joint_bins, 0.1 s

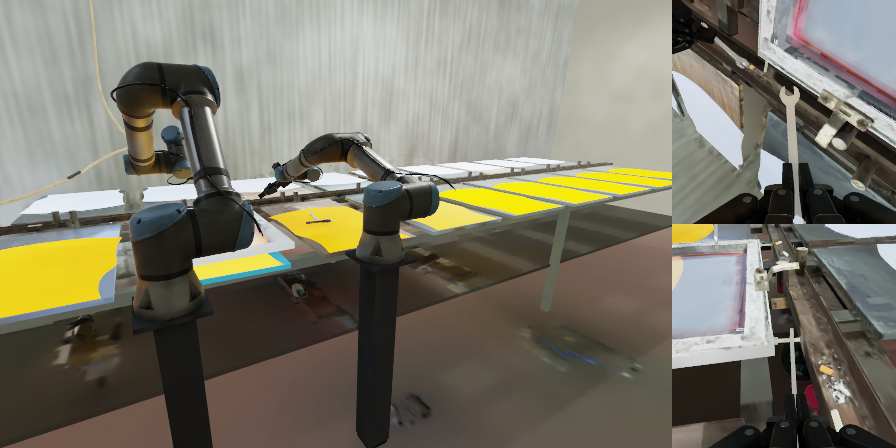R joints -89 -160 -42 -56 146 -75, 892 -209 48, 13 84 -53, 99 -15 0, 4. L joints -89 -128 -89 -6 66 146, 823 80 181, 65 -39 -65, -16 76 -63, 8. Camera -823 330 438, 83 -48 -29, -50 -87 0

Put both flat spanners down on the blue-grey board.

131 142 109 136 127 131 0 135 132 123 122 124 118 1
